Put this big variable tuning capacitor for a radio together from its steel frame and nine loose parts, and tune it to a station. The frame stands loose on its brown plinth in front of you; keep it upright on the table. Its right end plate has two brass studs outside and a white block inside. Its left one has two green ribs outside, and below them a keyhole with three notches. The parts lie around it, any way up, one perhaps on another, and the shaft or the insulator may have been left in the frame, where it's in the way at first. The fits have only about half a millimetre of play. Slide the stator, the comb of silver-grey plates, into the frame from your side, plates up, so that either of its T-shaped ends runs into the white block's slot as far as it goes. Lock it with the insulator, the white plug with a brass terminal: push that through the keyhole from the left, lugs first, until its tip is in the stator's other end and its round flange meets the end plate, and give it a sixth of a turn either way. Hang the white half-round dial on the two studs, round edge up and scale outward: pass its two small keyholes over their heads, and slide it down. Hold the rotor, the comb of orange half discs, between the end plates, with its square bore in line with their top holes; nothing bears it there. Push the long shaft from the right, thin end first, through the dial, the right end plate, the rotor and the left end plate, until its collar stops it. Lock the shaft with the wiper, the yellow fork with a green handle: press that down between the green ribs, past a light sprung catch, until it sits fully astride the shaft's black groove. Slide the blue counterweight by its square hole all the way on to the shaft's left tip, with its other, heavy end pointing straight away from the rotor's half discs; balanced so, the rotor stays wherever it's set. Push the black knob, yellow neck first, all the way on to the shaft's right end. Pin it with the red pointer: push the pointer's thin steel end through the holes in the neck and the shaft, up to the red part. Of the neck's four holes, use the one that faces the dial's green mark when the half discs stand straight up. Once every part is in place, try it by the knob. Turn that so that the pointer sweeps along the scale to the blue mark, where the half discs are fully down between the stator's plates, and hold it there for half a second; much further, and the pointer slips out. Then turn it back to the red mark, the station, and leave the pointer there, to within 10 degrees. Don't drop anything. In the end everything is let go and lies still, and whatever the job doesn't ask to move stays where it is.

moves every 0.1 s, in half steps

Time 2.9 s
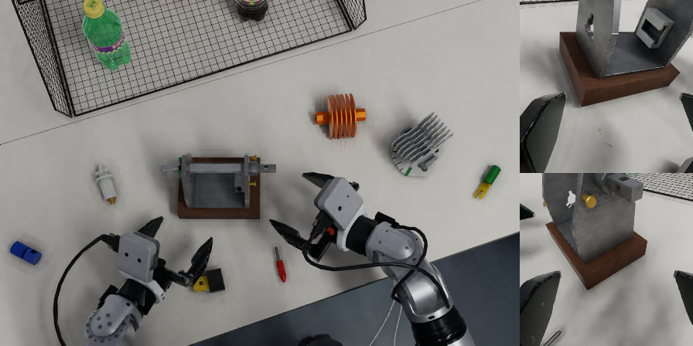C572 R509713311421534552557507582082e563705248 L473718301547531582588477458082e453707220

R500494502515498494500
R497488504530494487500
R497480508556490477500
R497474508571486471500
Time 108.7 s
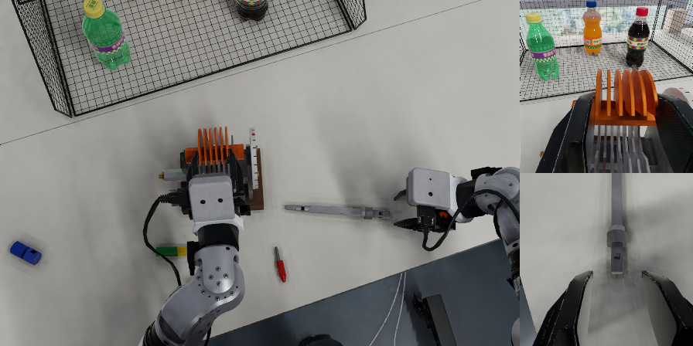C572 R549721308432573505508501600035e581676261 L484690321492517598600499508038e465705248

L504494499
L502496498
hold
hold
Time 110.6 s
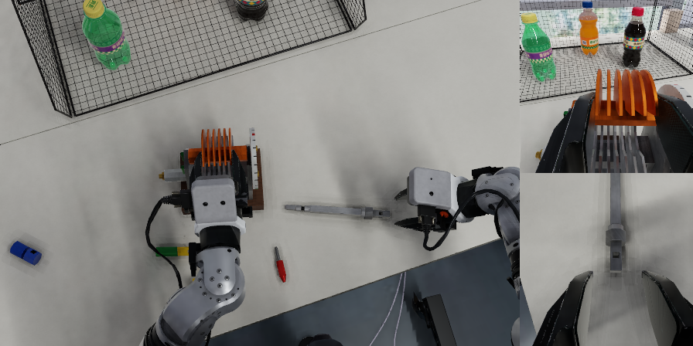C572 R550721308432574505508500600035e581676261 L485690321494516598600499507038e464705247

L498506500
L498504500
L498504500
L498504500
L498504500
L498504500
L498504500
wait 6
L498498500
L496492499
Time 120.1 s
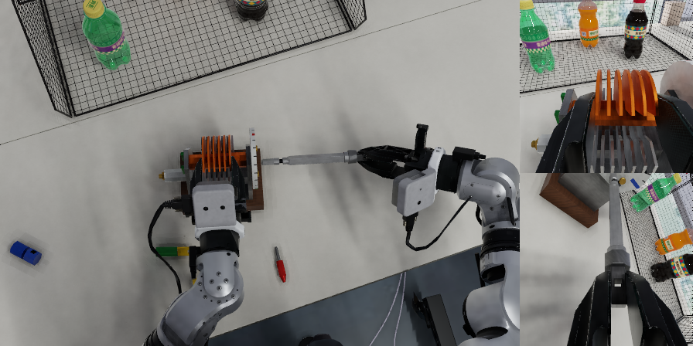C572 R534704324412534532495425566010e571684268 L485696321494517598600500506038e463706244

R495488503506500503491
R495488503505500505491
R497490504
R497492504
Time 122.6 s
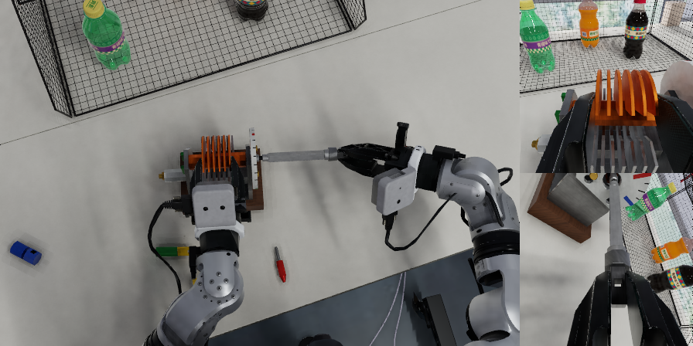C572 R527702324411531532497424565010e572684267 L485696321494517598600500506038e463706244

hold
hold
hold
R496502499
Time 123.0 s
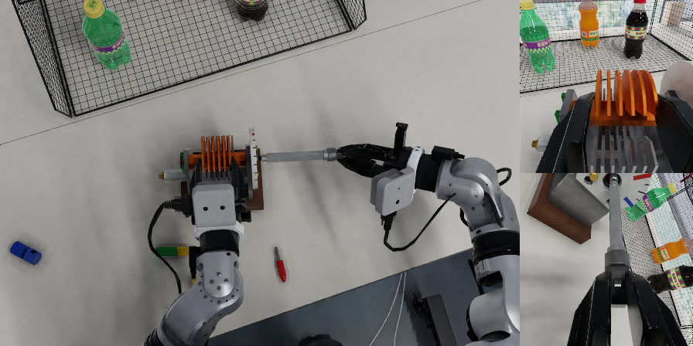C572 R526702324411531533497424565010e572684266 L485696321494517598600500506038e463706244

R490502500
R486502500492500499491
R484502499484500497491
R488502498486498498491
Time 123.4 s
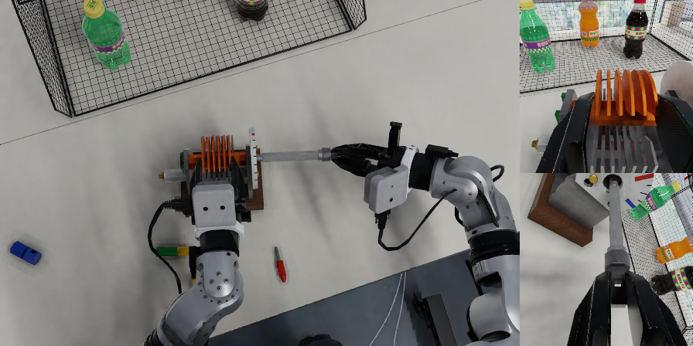C572 R524702324411533531497427568010e572684266 L485696321494517598600500506038e463706244

R486500498500498500491
R486500498512498502491
R486500498512500500491
R486500498508498501491
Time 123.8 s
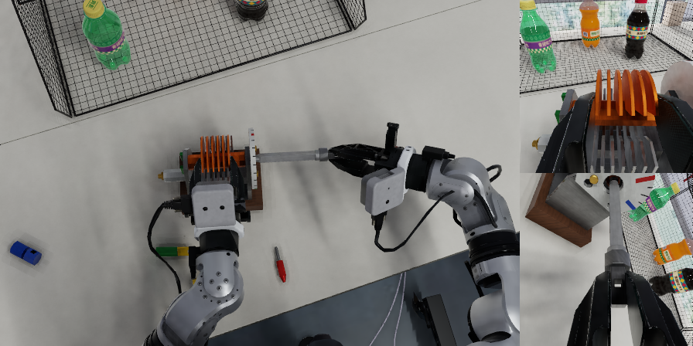C572 R524702324411532533497425566010e572684266 L485696321493517598600500507038e463706244

R488500498
R494500499
hold
R496498499
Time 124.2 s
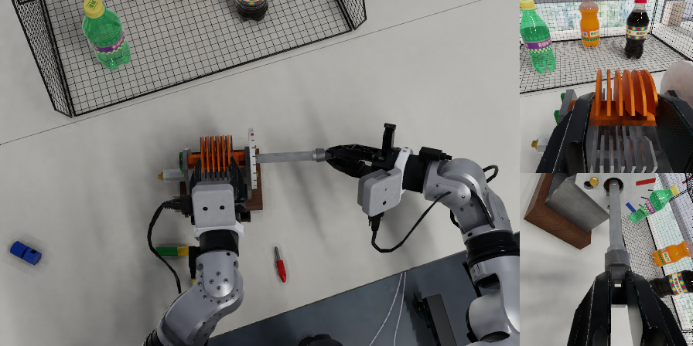C572 R522702324411531533497424565010e572685266 L485696321493517598600500507038e463706244

R496498497
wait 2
R494498497
R488498496
R490498496
R494500497
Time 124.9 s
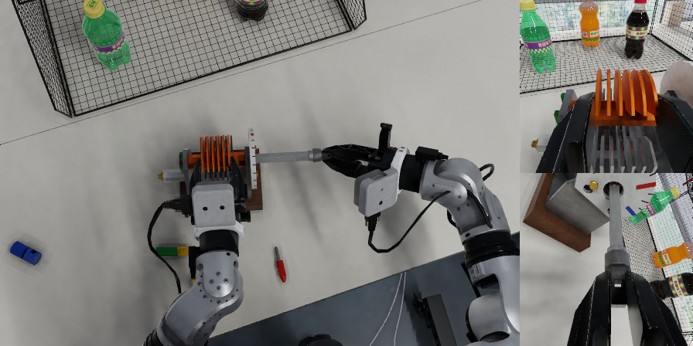C572 R521702324411532533497424565010e572685266 L485696321493517598600500507038e463706244

hold
hold
hold
hold
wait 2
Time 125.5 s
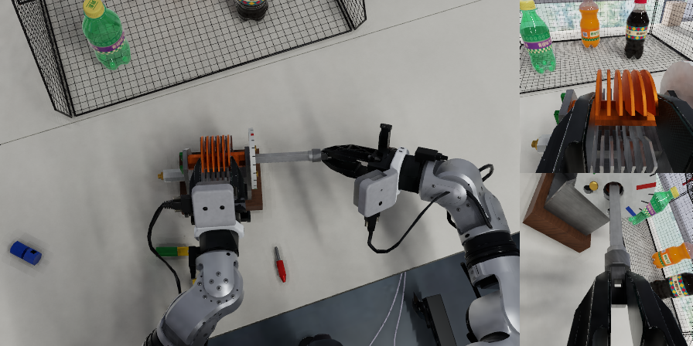C572 R521702324411531533497424565010e572685266 L485696321493517598600500507038e463706244

hold
R492500499494500499491
R486500500488500498491
R484500499484500499491
R484500501494500499491
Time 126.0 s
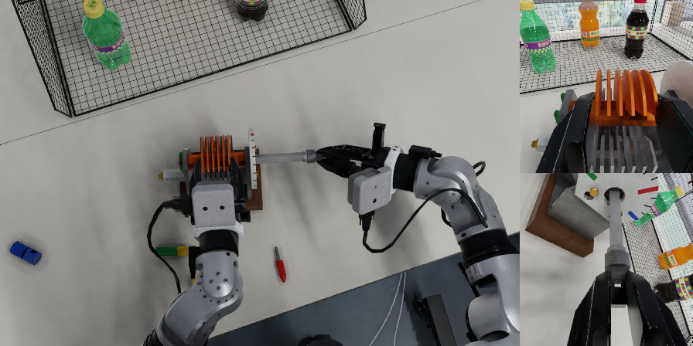C572 R519702323411533531496427568010e572685266 L485696321494517598600500506038e462706244

R484502501504500501491
R482502501512500500491
R488502502510500500491
R494502501
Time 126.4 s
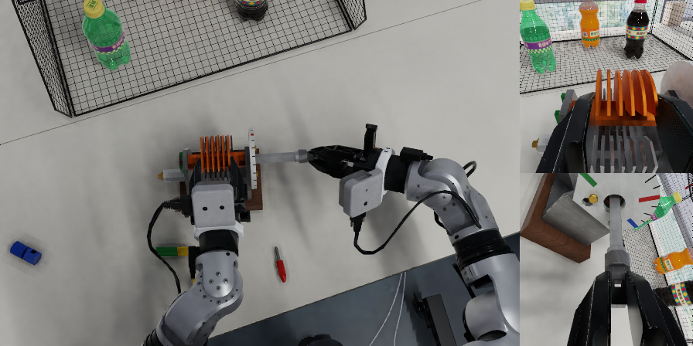C572 R516702323411532532496424565010e571685267 L485696321493517598600501507038e462706244

hold
hold
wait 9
L500500500500500500518
L500500500500500500518
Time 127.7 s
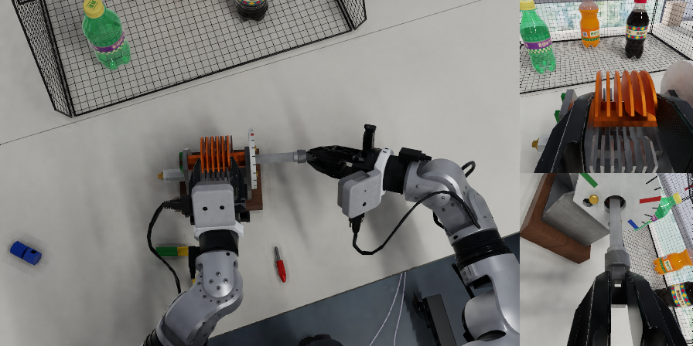C572 R516702323411532532496424565010e571685267 L485696321493517598600501507046e462706244

L500500500500500500515
hold
hold
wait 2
R494498501 L502498486
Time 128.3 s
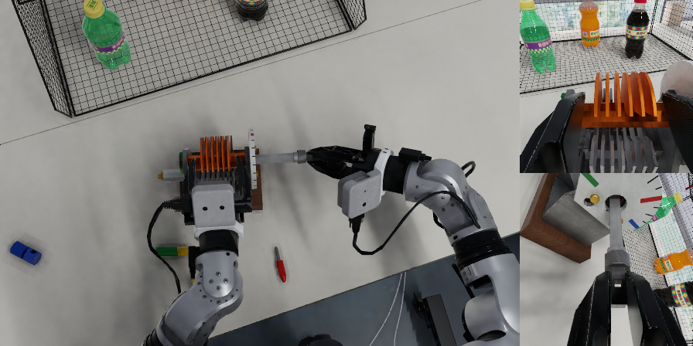C572 R516702323411532532496424565010e571686267 L485696321493517598600501507055e462706244

R488498500 L502496476
R482498499 L503496468
R480498497 L504496472
R484500497 L503498480
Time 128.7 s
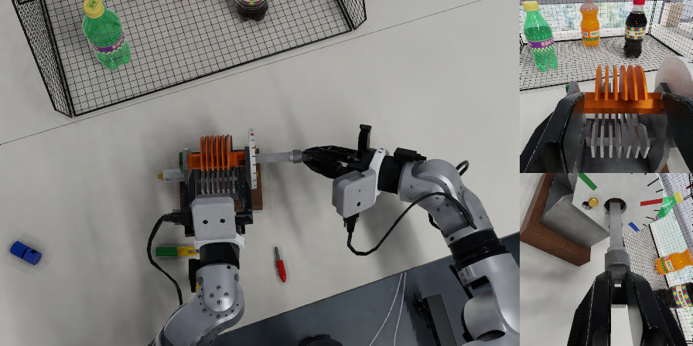C572 R514702323411532533497424565010e571686267 L485695316494516598600500507055e462707242

R484498497 L503500484
R480498497 L503500482
R478498497 L503500480
R478498497 L503500480
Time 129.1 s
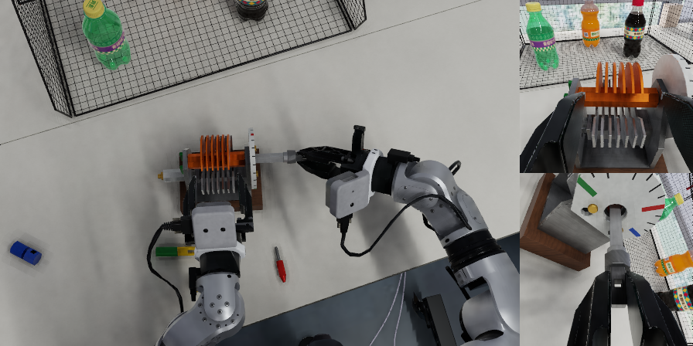C572 R512702323411532533497424565010e571686267 L485694313494516598600500507055e462708240

R480498497 L503502484
R486498498 L502502490
R490498498 L501504496
R492498497 L500506498
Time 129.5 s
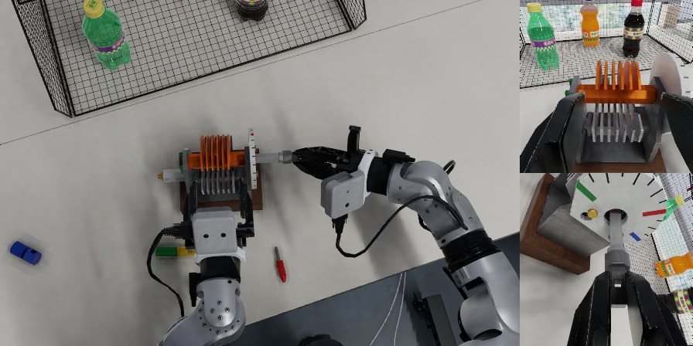C572 R511702323411532533497424565010e570686267 L485694312494516599600500506055e462708240

R494498497 L500506498
R494498497 L500506498
R494498499 L502504498
R494498497
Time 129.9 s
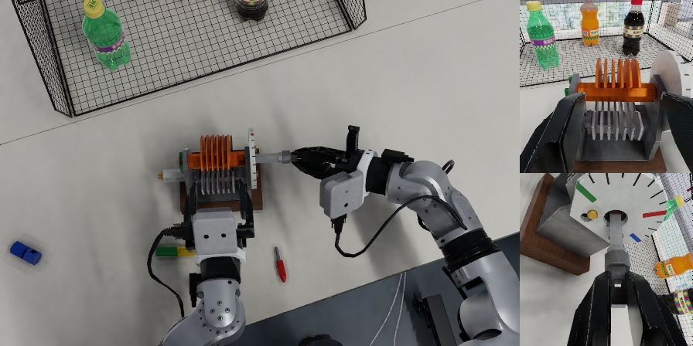C572 R510702323411532533497424565010e570686267 L486694312494517598600500506055e462708239

R496498497
hold
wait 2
R498498500504500501491
hold
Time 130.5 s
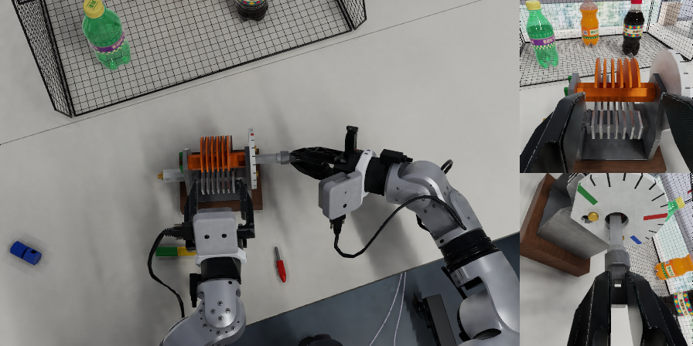C572 R510702323411532533496424565010e570686267 L486695312494517598600500506055e462708239

R496498501
R496498501
R494498501489500502491
R494498501478500501491
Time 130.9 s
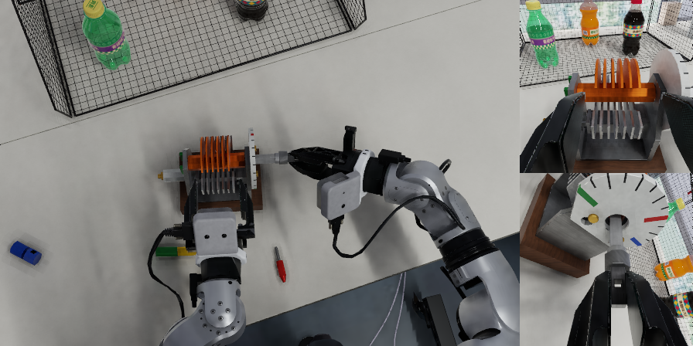C572 R509702323411533532496425566010e570686267 L486695312494517598600500506055e462708239

R494498501491500503491
R494498501512500504491
R494498501530500505491
R494498501534500501491
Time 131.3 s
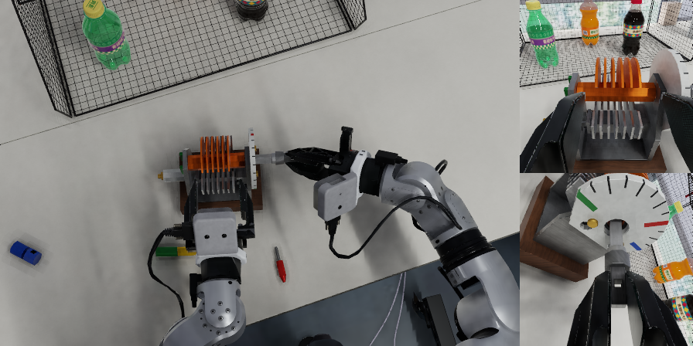C572 R508702323410530533497421561010e569687267 L486695312494517598600500506055e462708239

R494498501512502500491
R496498501488502500491
R496498501472502500491
R496500501466500499491
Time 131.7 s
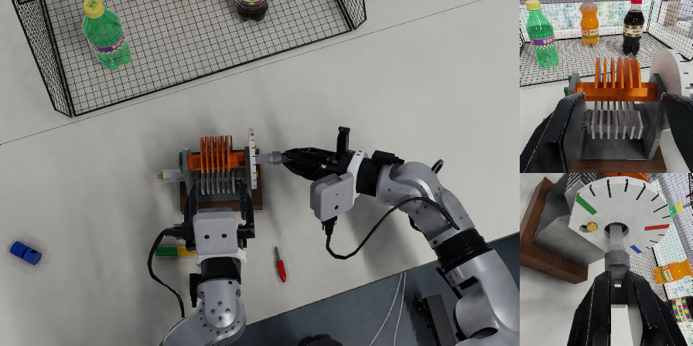C572 R507702323411532532496424565010e569687267 L486695312494517598600500506055e462708239

R496500501488500500491
R500500502512502502491
R502498500516502503491
R502498500510500502491
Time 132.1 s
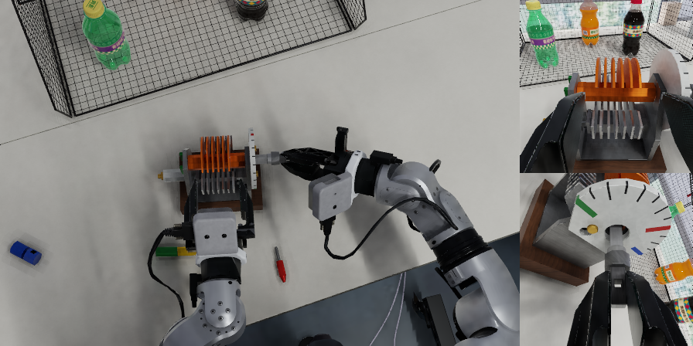C572 R507702323411531533497423564010e569687268 L486695312494517598600500506055e462708239

R502498502
hold
hold
hold
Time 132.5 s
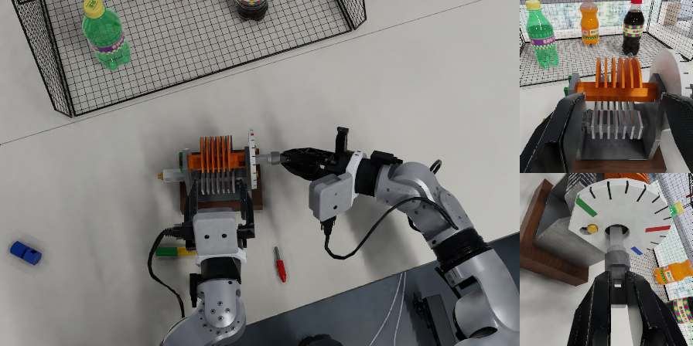C572 R507702323410530533497423564010e569687268 L486695312494517598600500506055e462708239

hold
R492498501
R486498502
R478498501512502500491
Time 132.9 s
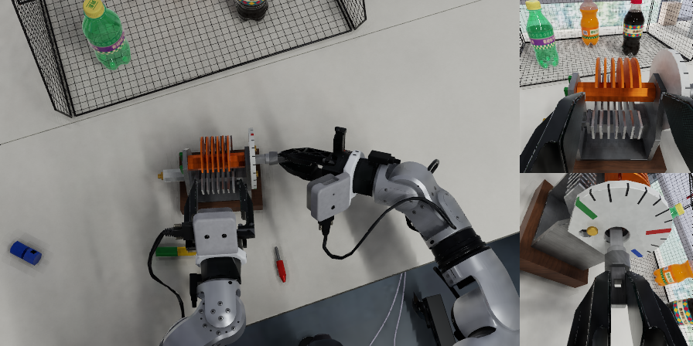C572 R506702323410530533497422563010e568687268 L486695312494517598600500506055e462708239

R476498500524502502491
R476498498508500501491
R480500499490500500491
R484500499482502499491
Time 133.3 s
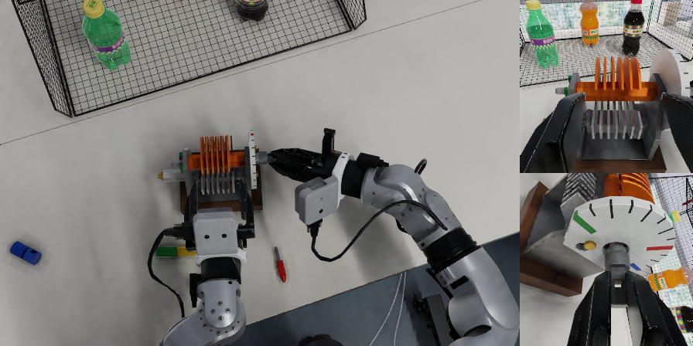C572 R502702323411529534496419559010e567688268 L486695312494517598600500506055e462708239

R488502498476502500491
R492502499470502499491
R492502501488500500491
R492500501510500502491
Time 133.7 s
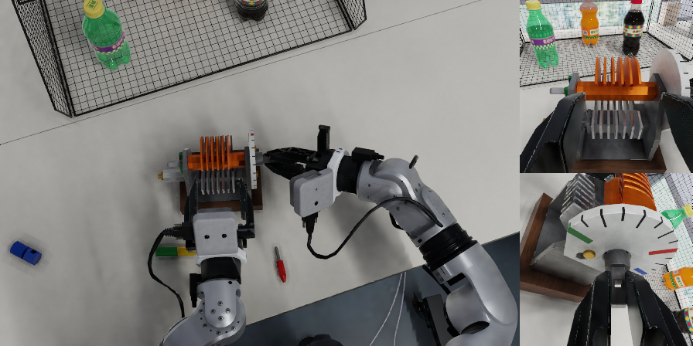C572 R501702322411533531496426568010e566687269 L486695312494517598600500506055e462708239

R492500501528500502491
R492500499534500503491
R492500499512500502491
R490500498488500500491
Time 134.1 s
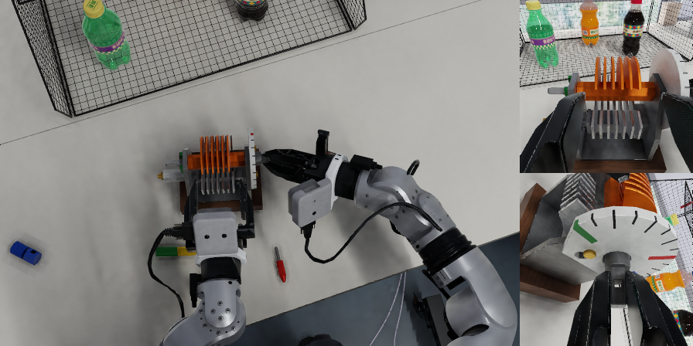C572 R500702322411529535496418558010e566688269 L486695312494517598600500506055e462708239

R488502498470502499491
R488500498464502500491
R490500498486500502491
R490500498510500502491
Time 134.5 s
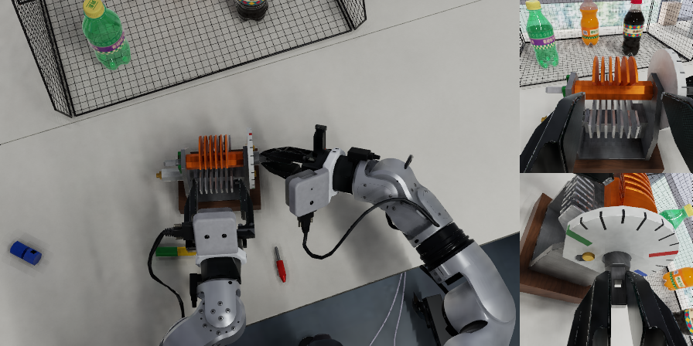C572 R500702323411534531496426568010e566687270 L486695312494517598600500506055e462708239

R492500499516500503491
R492500497510500502491
R492500497
R494500497
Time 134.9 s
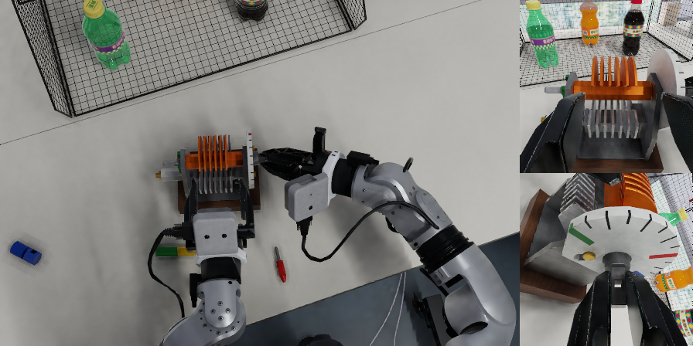C572 R499702322411531533497423564010e566688269 L486695312494517598600500506055e462708239

R494500499
R496500499
hold
hold
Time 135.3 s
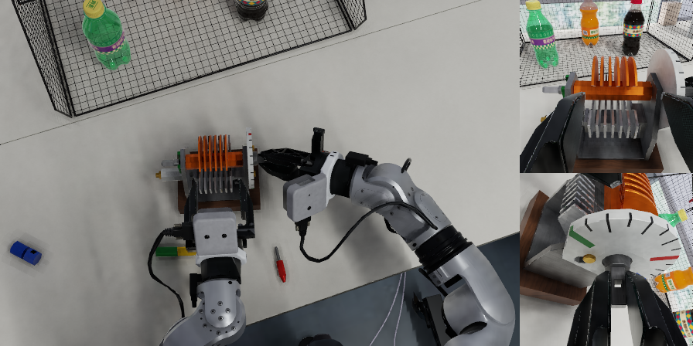C572 R499702322411531533497423564010e566688269 L486695312494517598600500506055e462708239

hold
R496500499512500500491
R496500499524500502491
R496498499510500502491
R494500499488500500491
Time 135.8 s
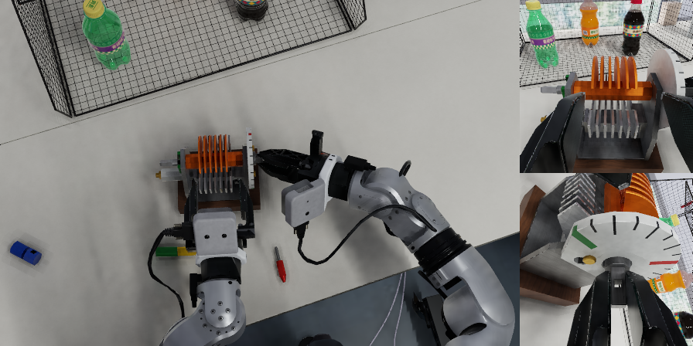C572 R498702323411529535497419558010e566688269 L486695312494517598600500506055e462708239

R492500499470500499491
R490500498464500498491
R492500499486500500491
R494500497510500502491
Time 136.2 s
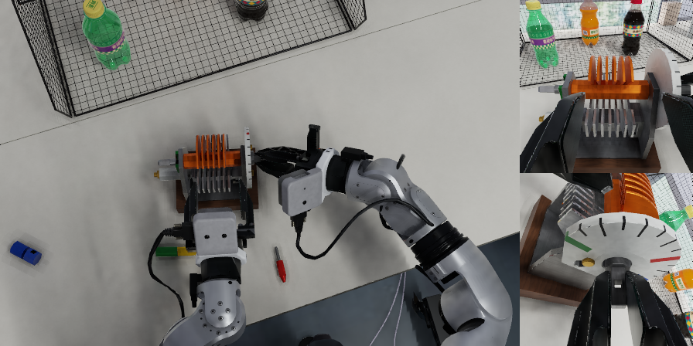C572 R498702323411534532496427568010e565687271 L486695312494517598600500506055e462708239

R494500497516500503491
R496500497512500502491
R496500497
R496500497
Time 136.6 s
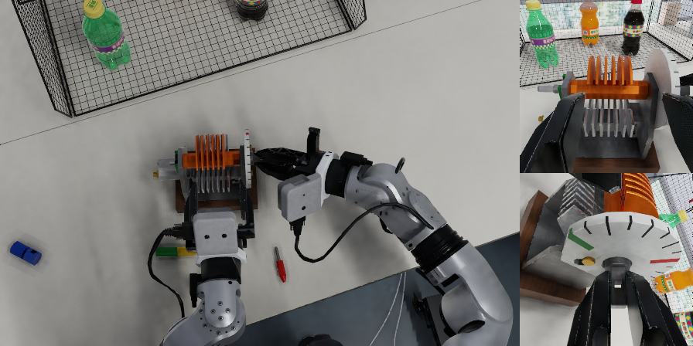C572 R497702323411531534497422563010e565688270 L486695312494517598600500506055e462708239

hold
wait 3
L485512492493514507500
L472524483486526512500
L457530475479544519500
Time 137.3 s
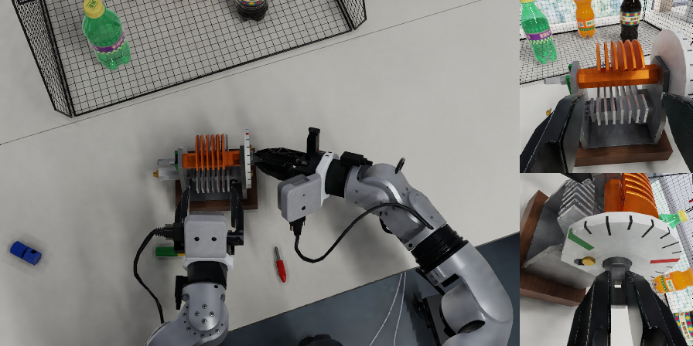C572 R497702323411531534497422563010e565688270 L482698310503523597600506496055e455706236

L456528471474556522500
L456524473474560524500
L462520474474560522500
L463516480475556518493
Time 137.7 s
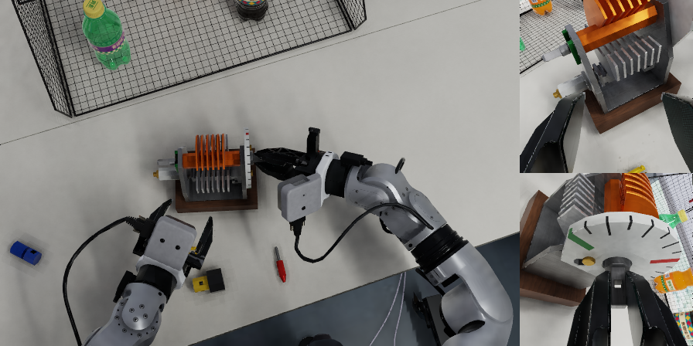C572 R497702323411531534497422563010e565688270 L475705304532543585589518458054e438694231

L462514482475552518493
L460512486476552521492
L456512487478554525495
L456520485476556526493
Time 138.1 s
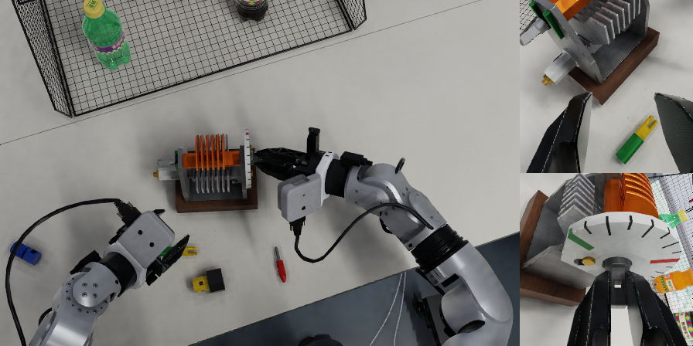C572 R497702323411531534497422563010e565688270 L470708300551560561566518427043e431681231

L456526483473558528495
L457532479469562530500
L455538477466566533500
L461544478468562533500
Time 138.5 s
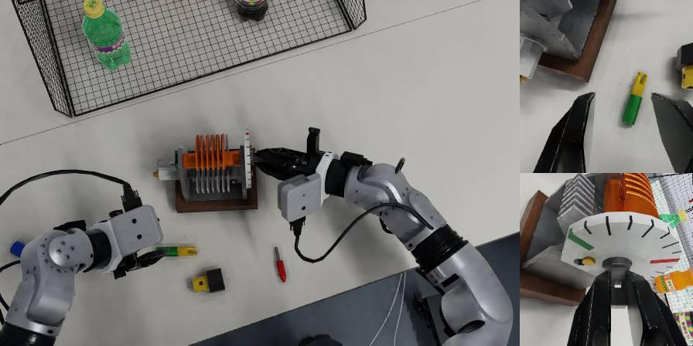C572 R497702323411531534497422563010e565688270 L465713297558577527529511405040e431676239

L469548479471556532500
L482546487478540523500
L493542495485526516500
L494522501494512509500
